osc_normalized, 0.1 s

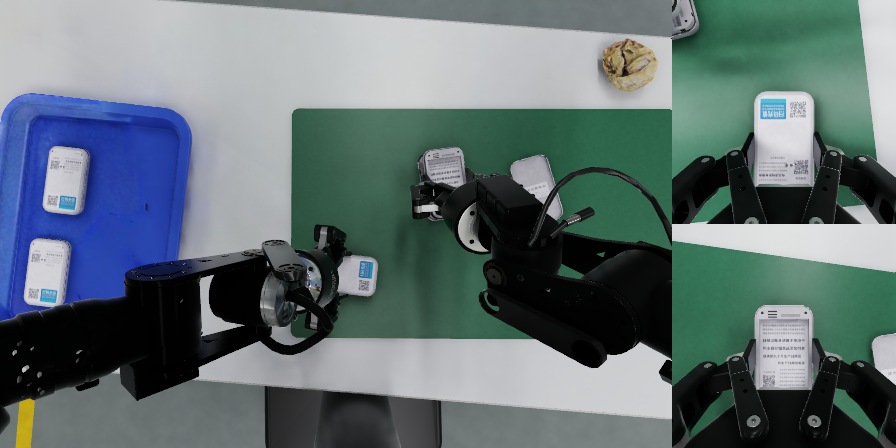R 387 -123 43, 42 7 -90, 18 -98 0, 59. L 239 25 24, -2 -34 -94, -100 7 0, 60. Camera 307 31 695, 1 1 -100, 4 -100 -1

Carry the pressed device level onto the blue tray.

[0.000, 0.000, 0.000, 0.000, 0.000, 0.000, -0.15, 0.029, 0.070, 0.012, 0.000, 0.004, 0.083, -0.12]
